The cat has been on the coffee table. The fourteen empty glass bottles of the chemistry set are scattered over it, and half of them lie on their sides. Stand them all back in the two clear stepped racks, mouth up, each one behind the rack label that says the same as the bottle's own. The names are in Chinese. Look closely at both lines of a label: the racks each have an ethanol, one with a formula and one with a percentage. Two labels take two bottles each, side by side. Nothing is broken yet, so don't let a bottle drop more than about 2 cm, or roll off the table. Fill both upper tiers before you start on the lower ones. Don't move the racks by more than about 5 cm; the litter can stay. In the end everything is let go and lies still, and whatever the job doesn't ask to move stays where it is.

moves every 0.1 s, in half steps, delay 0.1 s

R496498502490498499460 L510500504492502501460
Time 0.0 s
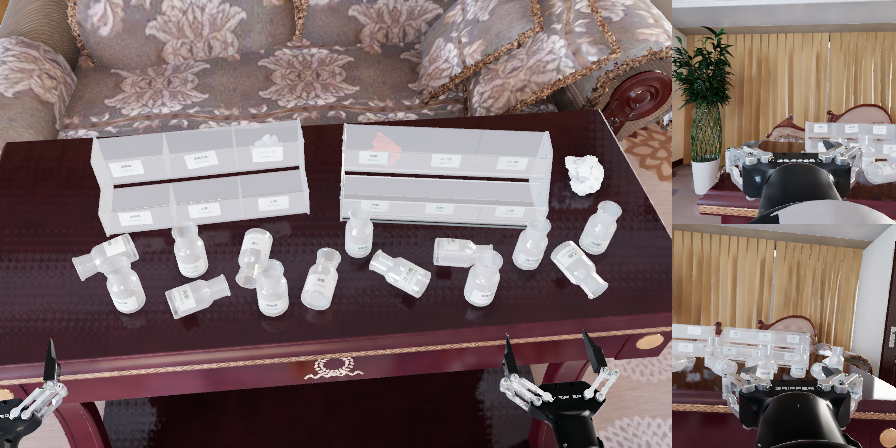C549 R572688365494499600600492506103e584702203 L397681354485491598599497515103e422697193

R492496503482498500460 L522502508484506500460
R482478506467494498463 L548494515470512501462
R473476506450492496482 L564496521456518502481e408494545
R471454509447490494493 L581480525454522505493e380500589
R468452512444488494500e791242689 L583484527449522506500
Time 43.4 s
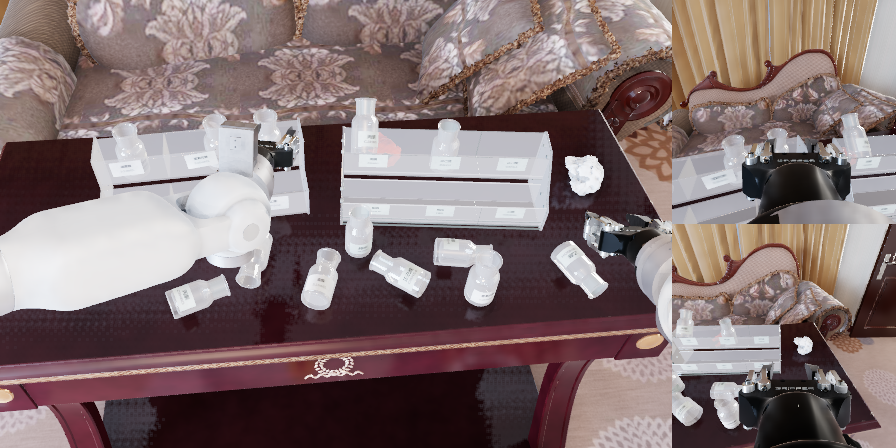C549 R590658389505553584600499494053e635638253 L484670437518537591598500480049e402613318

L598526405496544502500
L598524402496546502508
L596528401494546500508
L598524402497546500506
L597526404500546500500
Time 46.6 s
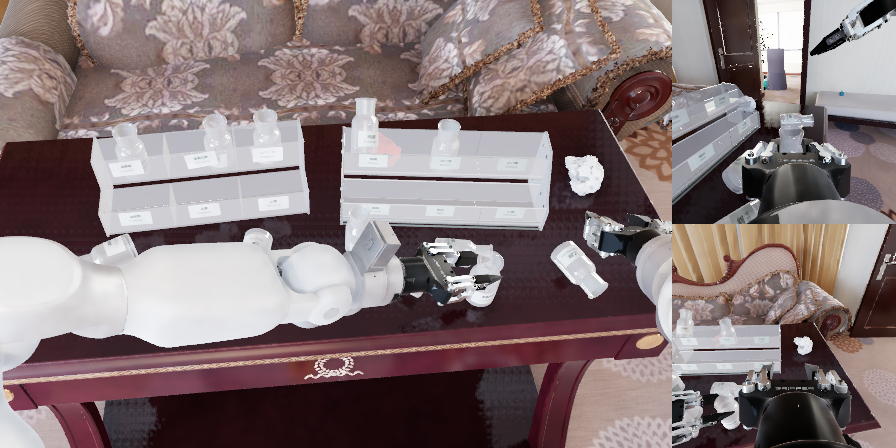C549 R590658389505553584600499494053e635638253 L561691390588534533535500406035e421627329

L497500503500500500466
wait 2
L497484500
L497470500
L486426501501496498490
L476394497503494497490
L462370498504492493490
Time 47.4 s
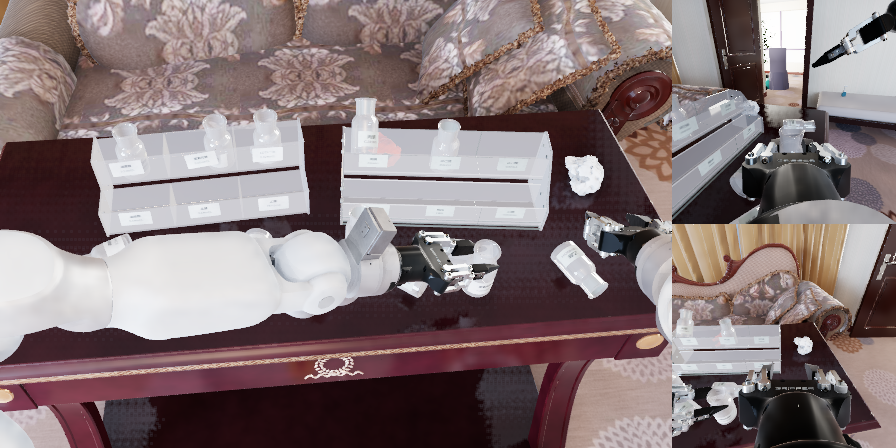C549 R590658389505553584600499494053e635638253 L557679391587534536538500408035e416621326

L454370495502490494490e437456466
L443372498502490494490e433460461
L442370500502490491490
L430380508502486491490
L424384508504486493490
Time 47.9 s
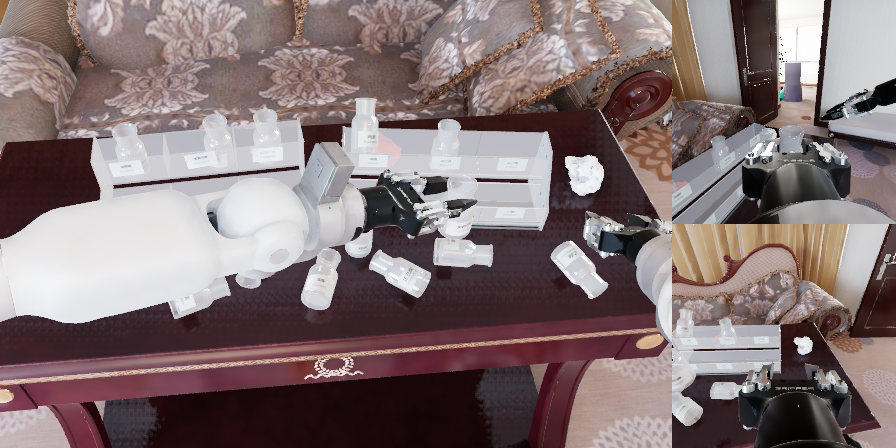C549 R590658389505553584600499494053e635638253 L542647393584528546548499412035e400610316

L410398515504486493490
L402404521504484493490
L392424530501480493490
L389434536502480494490
L380458544501478496490
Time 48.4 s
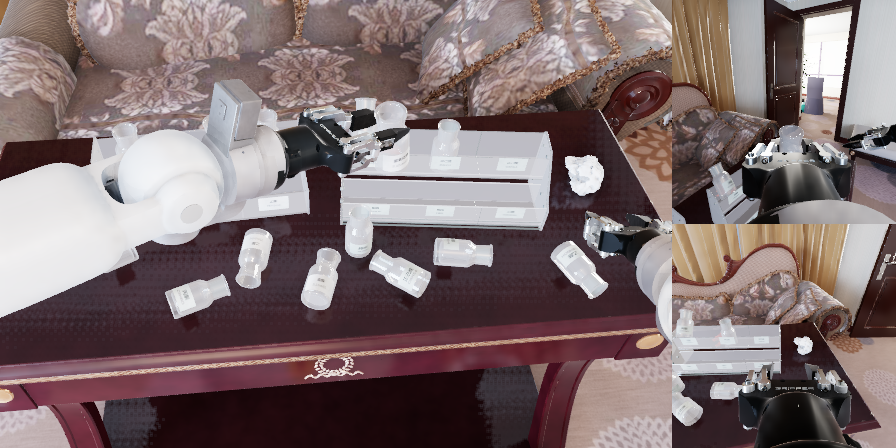C549 R590658389505553584600499494053e635638253 L515625400577522560562498421035e385606302

L376470549500476497490
L375492556498474499490
L375502559498472499490
L377522563496470502490
L380530565496470502490
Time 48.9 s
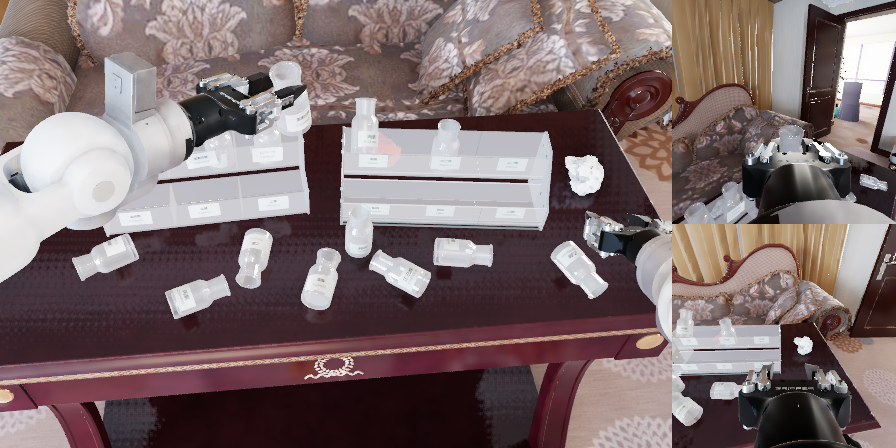C549 R590658389505553584600499494053e635638253 L483624414561523576579496439035e376609292

L387544566496470505490
L387558569495468506490
L399570568493468505490
L403576569493468505490
L417584568493470505490
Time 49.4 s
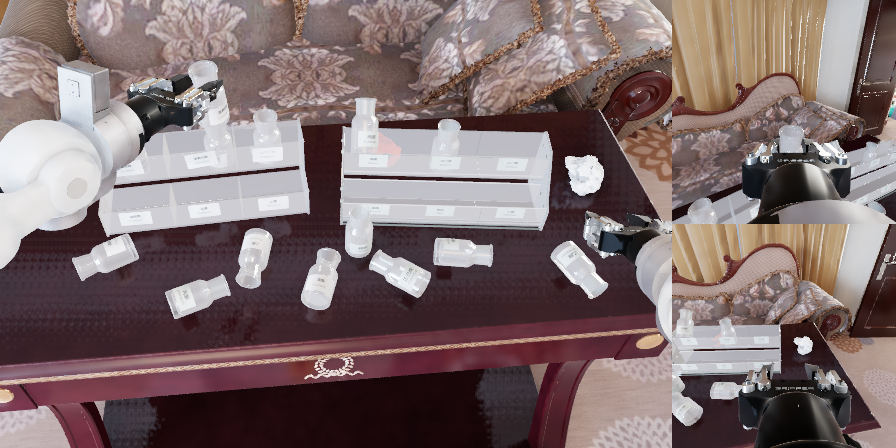C549 R590658389505553584600499494053e635638253 L454639432535529589593497464035e376612293

L423584568493470505490
L443576557493474505490
L457562547496478505490
L479538530497488503490
L490522518
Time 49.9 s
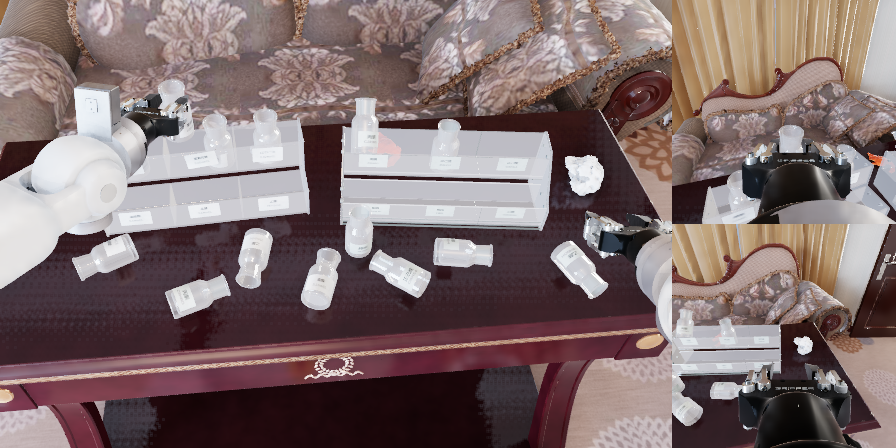C549 R590658389505553584600499494053e635638253 L440657445515534593599500484035e380615301

L496504510
L502502504
L504500501
L504500501
hold
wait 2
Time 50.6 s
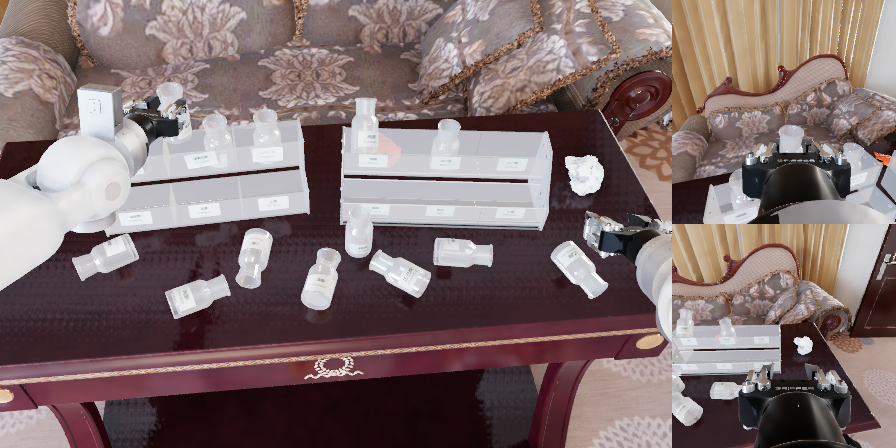C549 R590658389505553584600499494053e635638253 L440657446515534593599500484035e382616302

hold
hold
L503504503
L506510508
L505526504
L500536500
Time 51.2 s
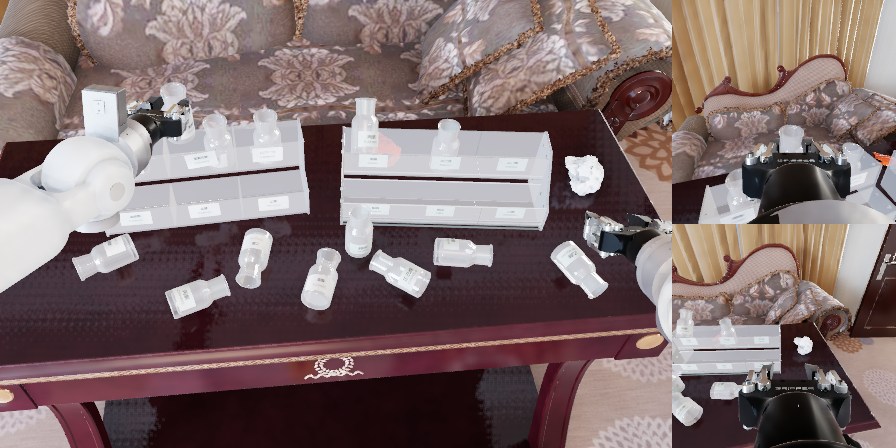C549 R590658389505553584600499494053e635638253 L441659447515534593599500484035e382617303

L497548500
L500552500
L500552500
L500548500
L497534500
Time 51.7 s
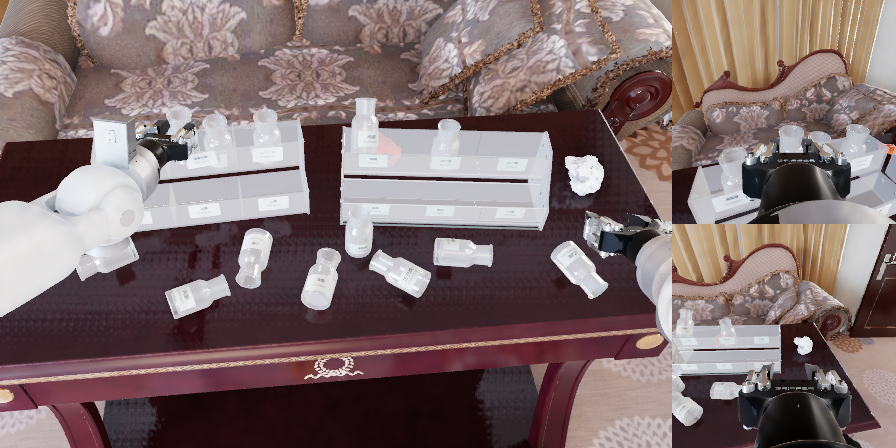C549 R590658389505553584600499494053e635638253 L441672447515534593599500484035e383621305

L498524499
L500512500501500498516
L502506501501500498516
L500502500500500500513
L500500500499500502505
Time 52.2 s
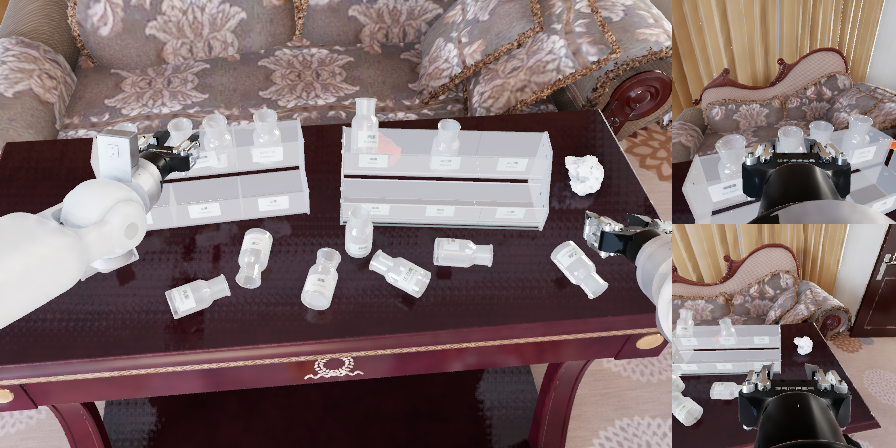C549 R590658389505553584600499494053e635638253 L441675447515534593599499484049e383622305

hold
hold
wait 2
R497498500 L496480483
R494494500 L492460467
R467494501501486496500 L485452447497496500500
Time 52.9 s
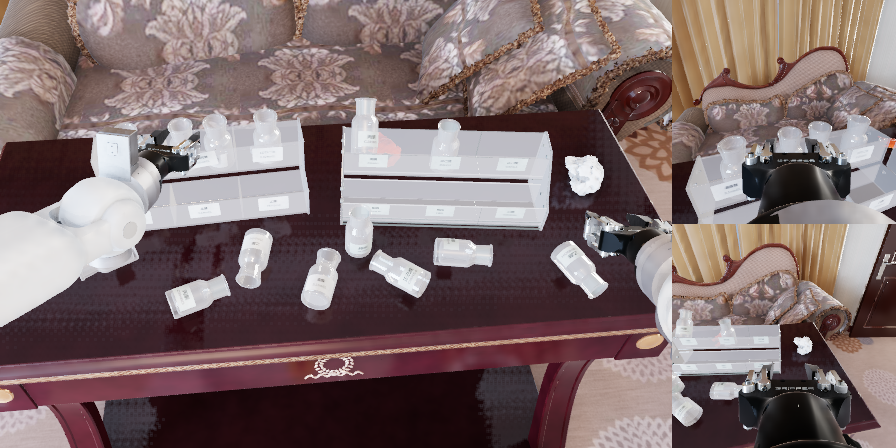C549 R590658389505554584600499494053e635638254 L440671444514534593599500485049e381621302

R442496500501472490500 L481456433493492499500
R435504499502468489500 L468468412491490498500
R433506500504470490500 L451482394490488499500
R433518498502472489500 L442488384487488499505
R429520499502470489500 L448482380487488499505
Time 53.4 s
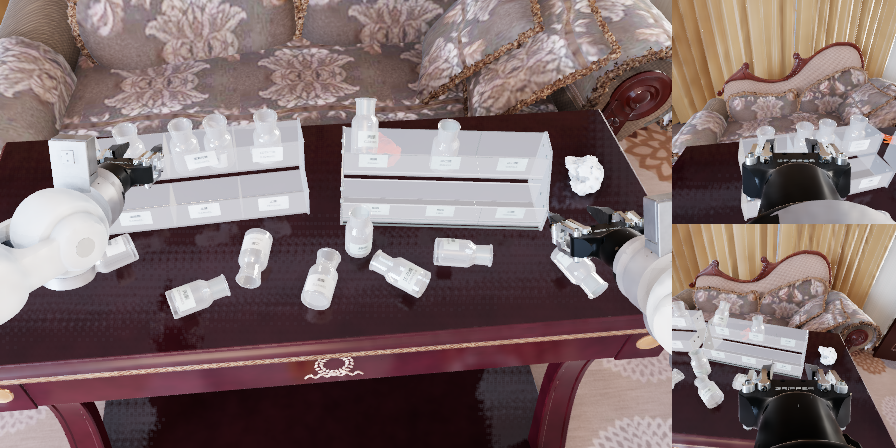C549 R574658390488551585597489520053e635639256 L427664421504543590600499496051e370618285

R403528498503462484500 L446476382487486499500
R384528500504456480500 L451478383487486499500
R367532498501454480500 L462480406490488499500
R368530499503454479500 L476486427492490501500
R368530502501456477500 L491492455494494500500
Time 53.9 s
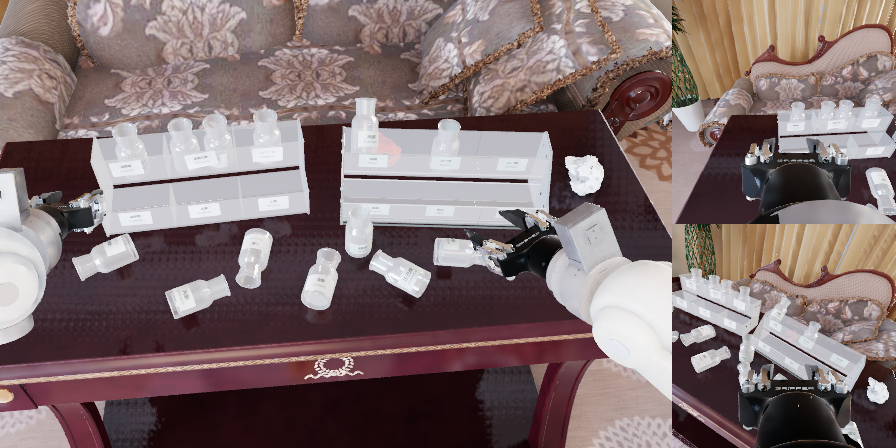C549 R543664389464552578578472555053e632637269 L414660395491553585600500510054e362621266

R371532502498458477500 L501496477
R371530502497456476500 L501500490
R374530505495458475500 L500500494
R376528506492456472500
R376528506489454470500
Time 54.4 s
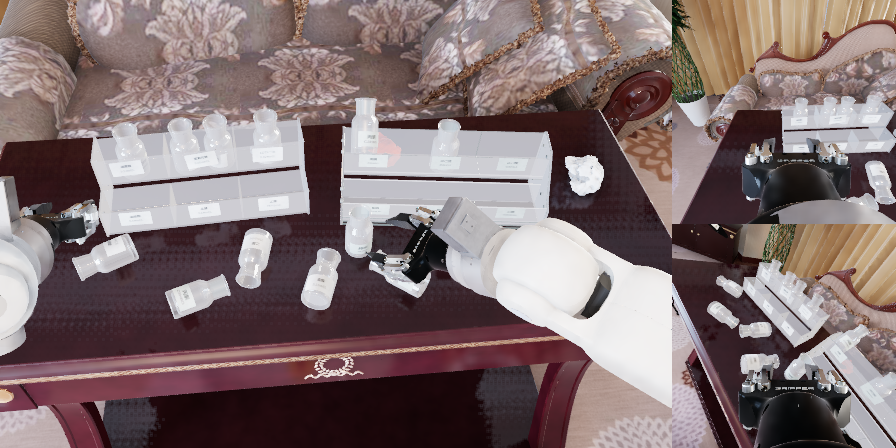C549 R508673388448564556541461583053e619627294 L414659393491553584599500510054e361622263

R385526511486456467500e394412610
R386524512486456467500e373406601
R396520516485454468500
R402524515482454469500
R411524521484454470500
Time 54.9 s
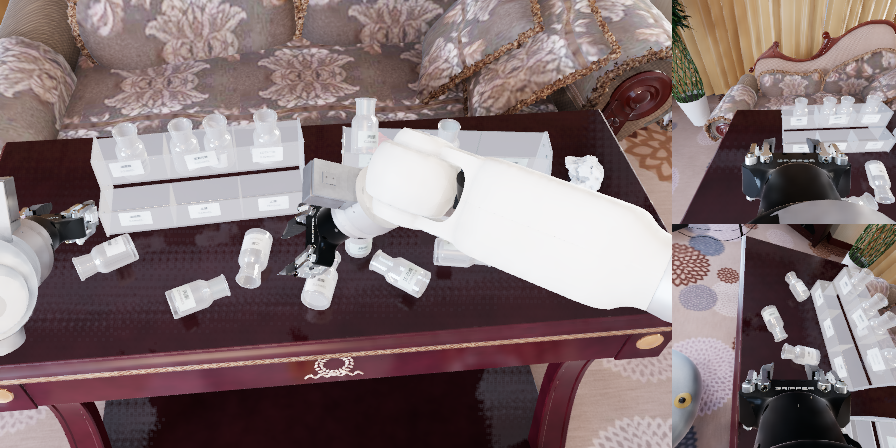C549 R477680387452586520488471595053e589610319 L414659392491553584599500510054e361622263

R415524519484454473500
R441522523487466481500
R458524521491474486500
R483522517495488493500
R490514512
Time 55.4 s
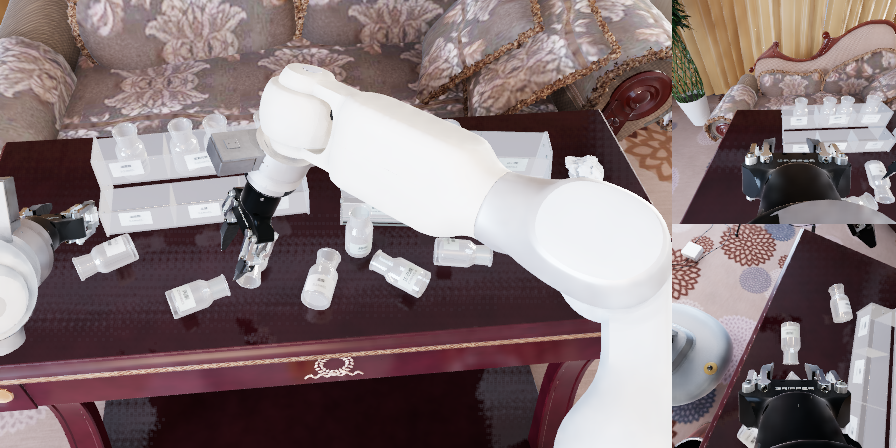C549 R462686388464593496455486588053e558607330 L414659392491553584599500510054e361622263

R501506508
R500504503
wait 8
R494514500
R487530499
R479552497
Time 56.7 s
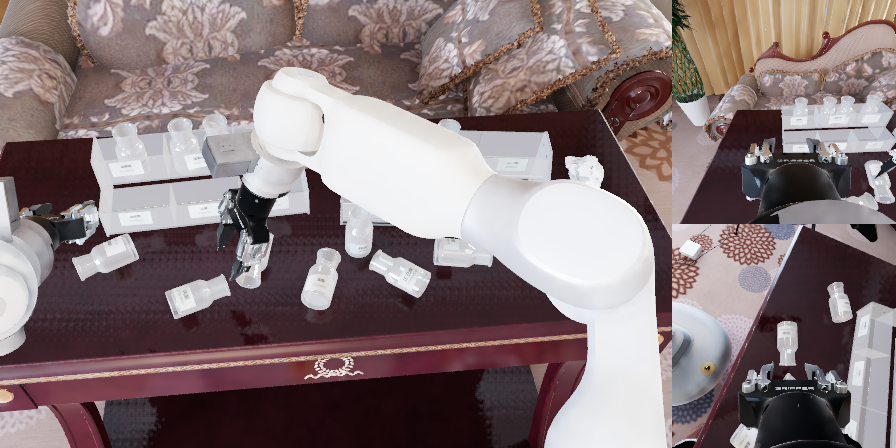C549 R461690389464593497456485589053e555610331 L414659392491553584599500510054e361622263

R476562497
R477560496
R481552497e487548512
R487534499e494542510
R487518494
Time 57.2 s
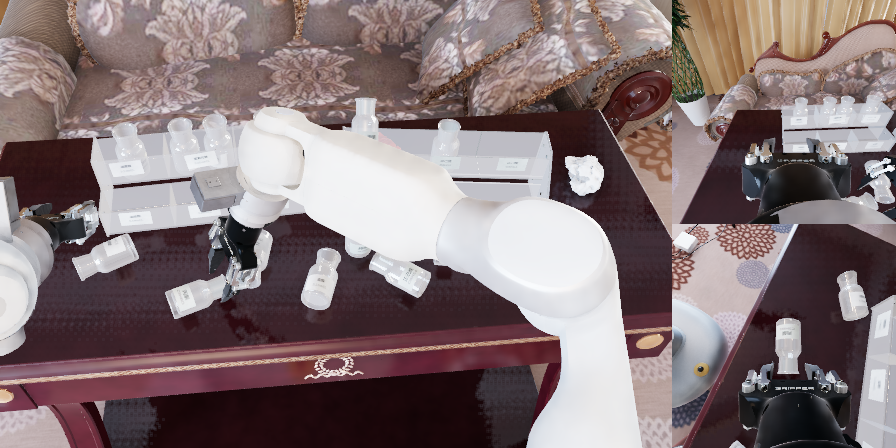C549 R456704389464593497456486588053e552617333 L414659392491553584599500510054e361622263

R493504499497500500460
R496500499498500499460
R497498500500500500460
R500498500500500500470e504508501
R500498500500500500470e504508501
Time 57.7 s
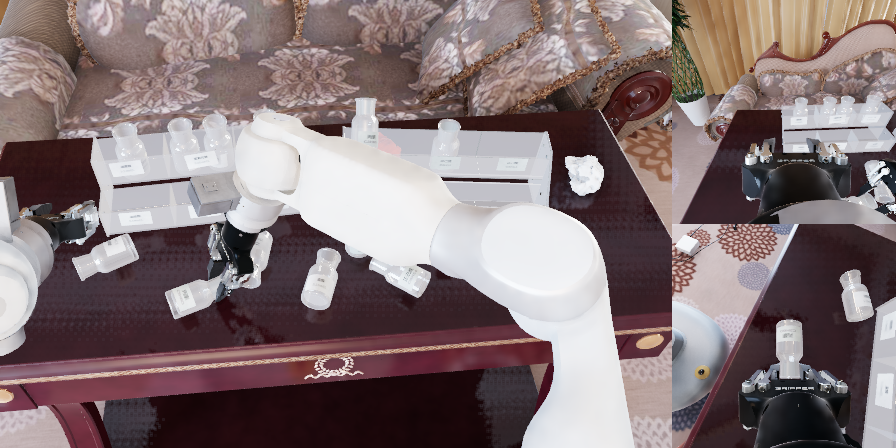C549 R455704389465594497455486588031e551620334 L414659392491553584599500510054e361622263

R498498499499502502470
hold
hold
R498484499
R501470498
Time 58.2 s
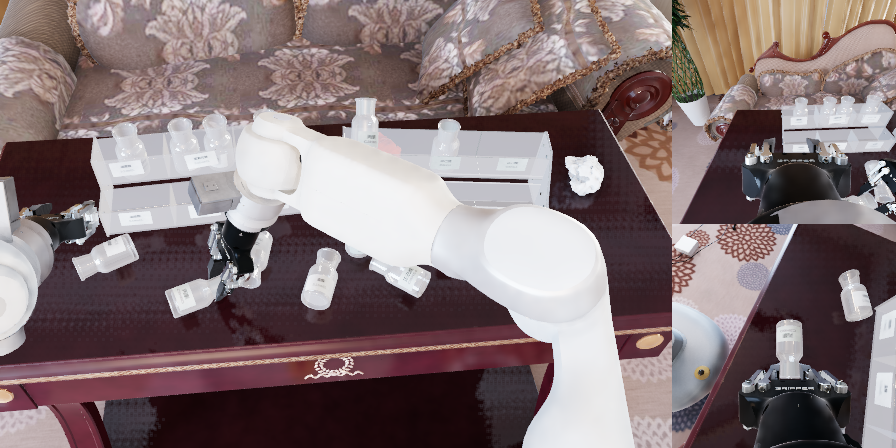C549 R455704388464593496456487589031e553619333 L414659392491553584599500510054e361622263

R507426501509496502490
R513392503513494503490
R517366504520490507490e553448482
R523362504526486507490e562452477
R527360502528484508490
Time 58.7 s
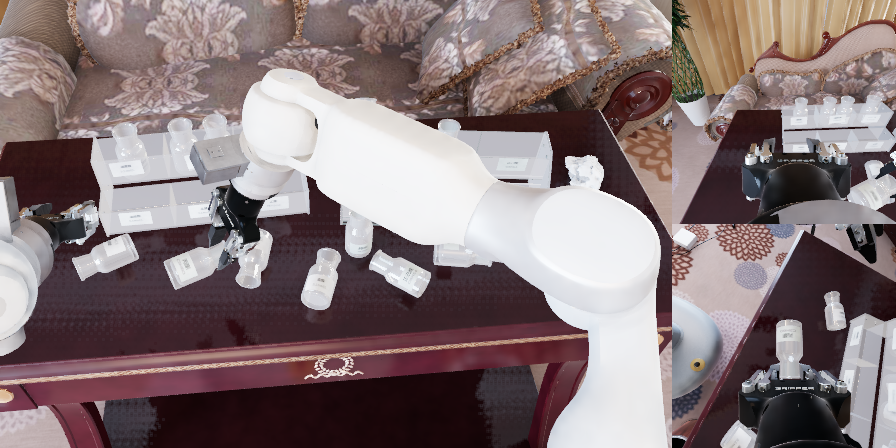C549 R460678390461592506451474583031e561609329 L414659392491553584599500510054e361622263

R527360502530484508490
R537362509534484506490
R539362513539484504490
R547368519543482503490
R554372523545480500490
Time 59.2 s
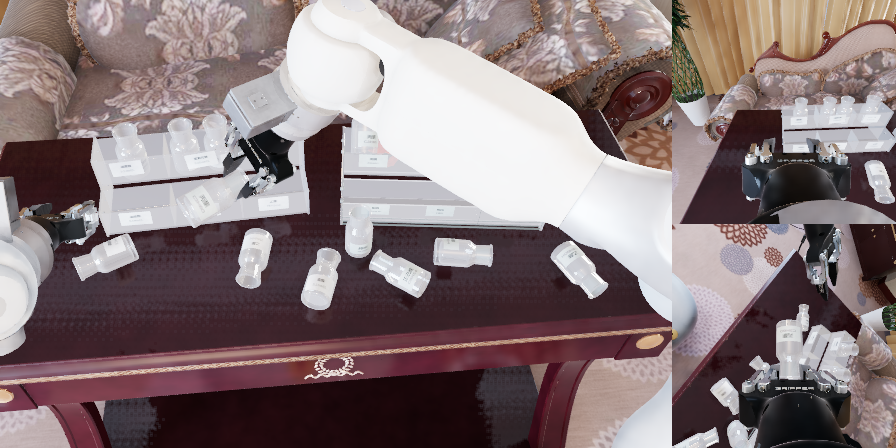C549 R470644393455585528441448562031e577597320 L414659392491553584599500510054e361622263

R568388535552482495490
R574398543556480493490e574502461
R585432552558480484490e574518466
R588454563561480481490
R590492567556482472490
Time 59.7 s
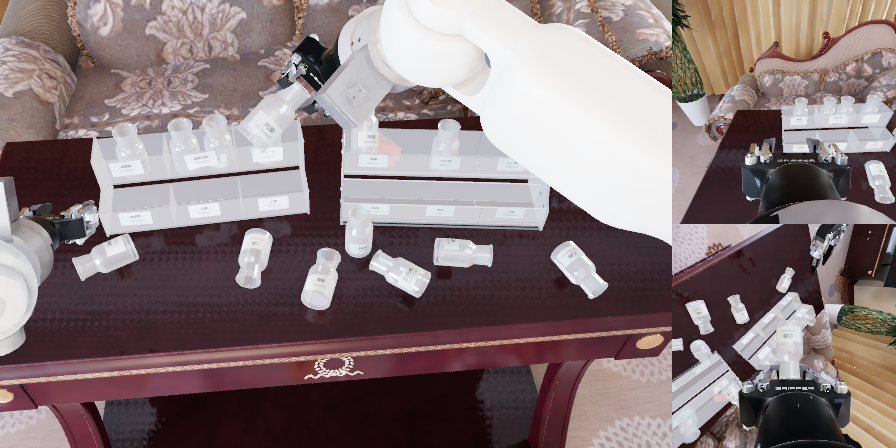C549 R490621407455565561427434516031e594596310 L414659392491553584599500510054e361622263

R593516576553488466490
R584546578547490464490
R581566578541492462490e533550499
R574586577535496459490e521552510
R565594578533498462490
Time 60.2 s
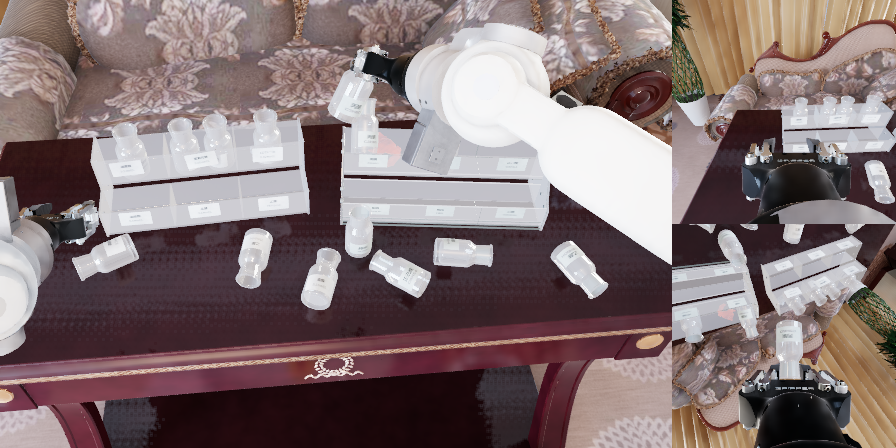C549 R513630429468546583408464485031e604604307 L414659392491553584599500510054e361622263

R555600574527498463490
R553604573523500462490
R540588564519502469490
R529574552515504473490
R515544534509502484490
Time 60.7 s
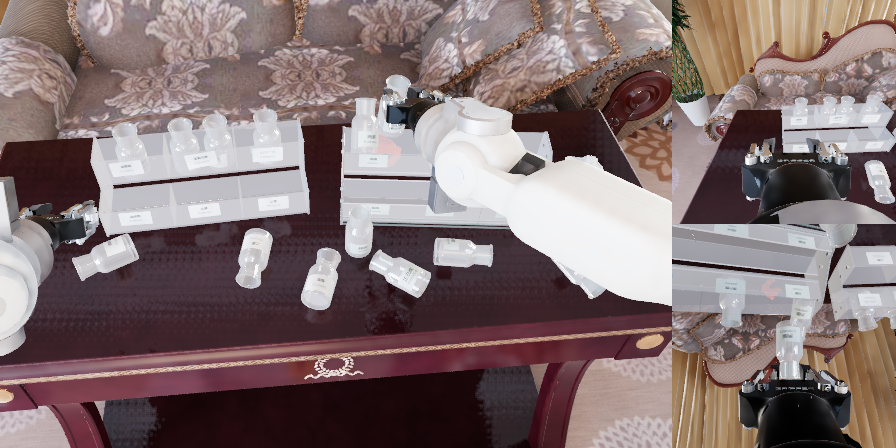C549 R524652446481535592402498480031e602612312 L414659392491553584599500510054e361622263

R507526519502502494490e494522513
R505504512e500518506
R500500506
R502494504
R502494501
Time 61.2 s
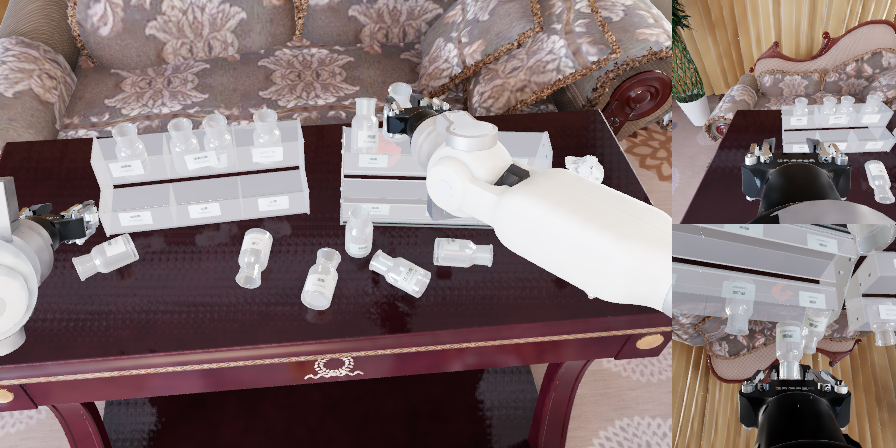C549 R525656449482535592402501481031e600615315 L414659392491553584599500510054e361622263

R502494501
R500496500
hold
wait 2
R502506501
R502512501502500501490
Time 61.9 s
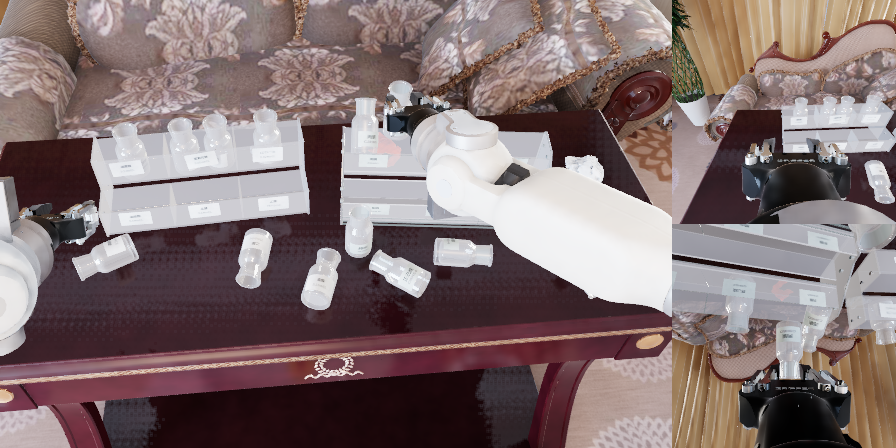C549 R525656449482534592402501481031e600615315 L414659392491553584599500510054e361622263

R502526501
R503538500
R500552497
R498558499
R497558497
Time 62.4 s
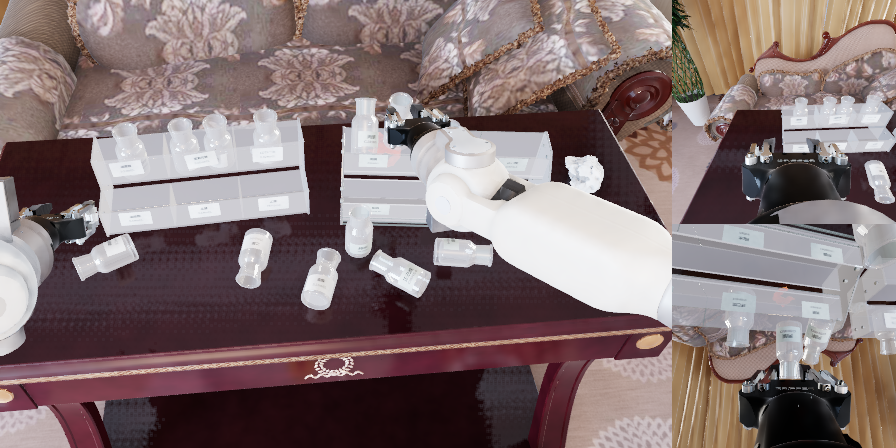C549 R526664449482533593402500481031e600619316 L414659392491553584599500510054e361622263

R497554497
R498538499
R500528500
R499514502500500500516e502516501
R499508502500500500516e502514501
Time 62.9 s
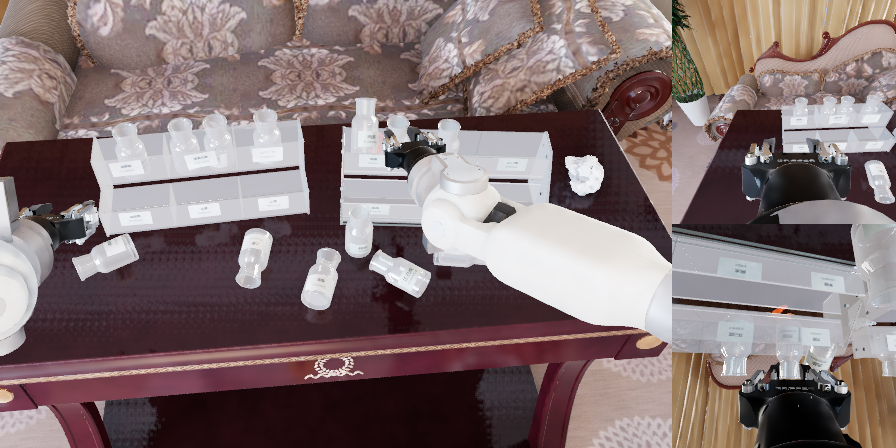C549 R525673449482533593402501481032e600622317 L414659392491553584599500510054e361622263

R500504500500500500514
R503504500500500500505
R503504500
hold
hold
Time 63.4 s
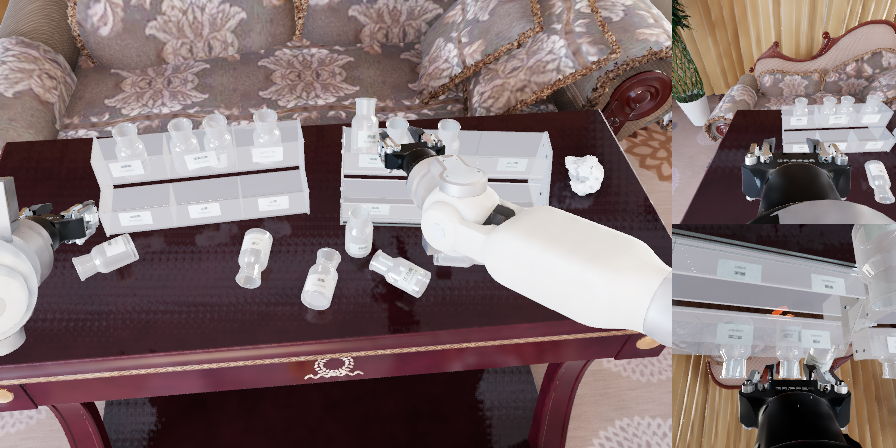C549 R525673449482533593402501481045e602623315 L414659392491553584599500510054e361622263

hold
R503482481500498500500
R506460466500494500500
R503456447501480496500
R497464436501468493500
R498512414493462486500
R493546396487458481500
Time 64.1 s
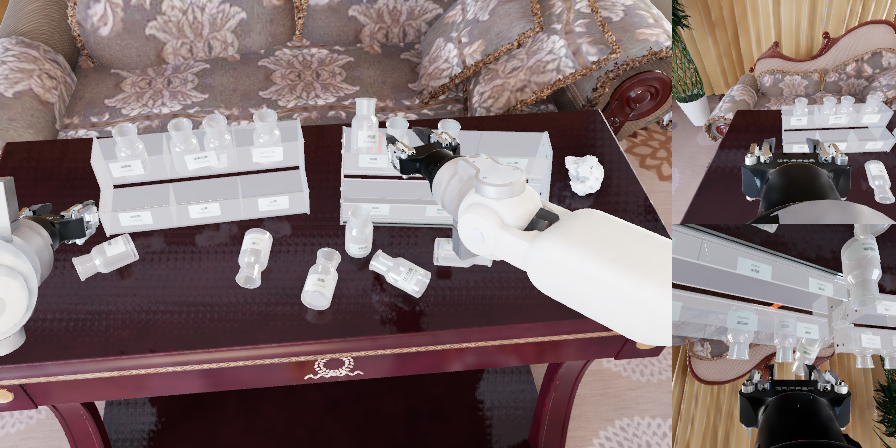C549 R526667435465536587408506460045e610618307 L414659392491553584599500510054e361622263

R491556391465458470508e531484458
R494544397449458461508e497454485
R493504428446464461506
R502504452443472459500
R504502471449478461500
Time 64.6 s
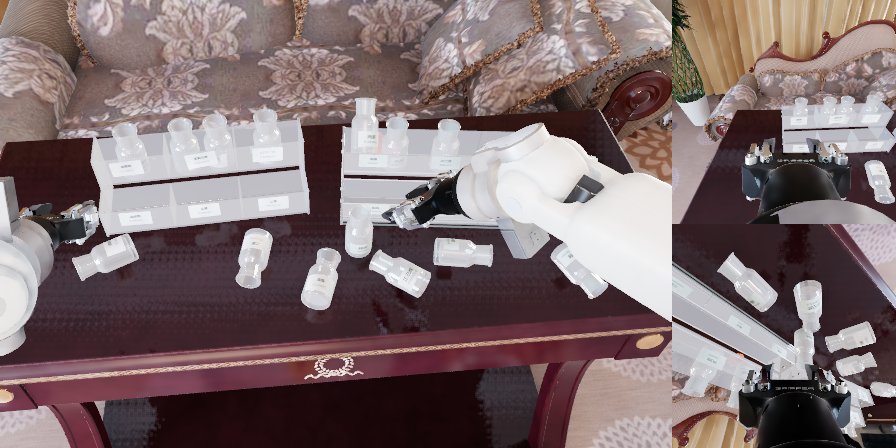C549 R522680409458580542433503426053e604606305 L414659392491553584599500510054e361622263

R510504482455482464500e319356550
R525510490459486465500
R527512497465486467500
R517518499471490475500
R507520501476492482500e388522543
